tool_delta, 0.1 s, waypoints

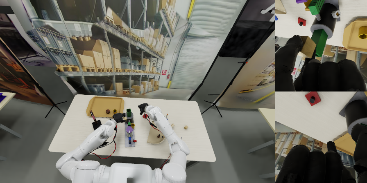R 69 1023 640, -49 87 -5, 6 -3 -100, 45, tips 4 -108 208, 10 -165 201, -3 -123 128, 10 -123 116, 29 -121 107. L -89 1013 547, 74 66 15, -22 3 97, 24, tips 0 128 219, -3 158 202, -14 122 126, 0 125 114, 14 123 106. Camera 1255, 2 75 66, 100 -3 0

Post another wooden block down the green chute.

R547508491501500501502t501500500i500501500 L466538504497500497495t500500500i500500500
